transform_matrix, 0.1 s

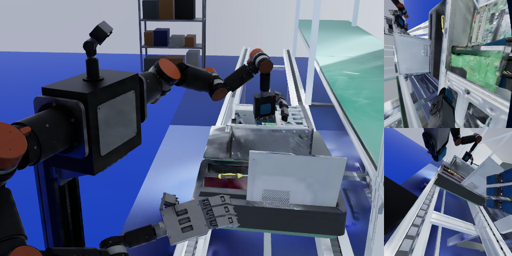R 483 -95 223, -32 72 -62, -95 -25 20, 123, tips -101 -39 148, -152 -185 137, -123 -203 134, -93 -219 133. L 562 725 256, 55 -76 -36, -51 3 -86, 55, tips -101 61 138, -109 130 141, -80 144 139, -50 154 133. Base. Head 26 43. Camera 962 -1177 935, -38 86 -34, 91 41 0
right matrix: 0.007 -0.947 -0.320 0.483 -0.652 -0.247 0.717 -0.095 -0.758 0.203 -0.619 0.223; gripper: 0.123; thumb: -0.101 -0.039 0.148; index: -0.152 -0.185 0.137; middle: -0.123 -0.203 0.134; ring: -0.093 -0.219 0.133
left matrix: -0.661 -0.509 0.551 0.562 -0.655 0.033 -0.755 0.725 0.366 -0.860 -0.355 0.256; gripper: 0.055; thumb: -0.101 0.061 0.138; index: -0.109 0.130 0.141; middle: -0.080 0.144 0.139; ring: -0.050 0.154 0.133
base: 0.000 0.000 0.000
head: 0.450 0.749

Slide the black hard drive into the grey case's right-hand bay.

right matrix: 0.007 -0.947 -0.321 0.483 -0.651 -0.248 0.717 -0.095 -0.759 0.204 -0.619 0.223; gripper: 0.125; thumb: -0.101 -0.040 0.148; middle: -0.123 -0.202 0.134
left matrix: -0.661 -0.509 0.551 0.565 -0.654 0.033 -0.755 0.724 0.366 -0.860 -0.355 0.256; gripper: 0.054; thumb: -0.101 0.062 0.138; ring: -0.051 0.155 0.133
base: 0.000 0.000 -0.001
head: 0.448 0.747
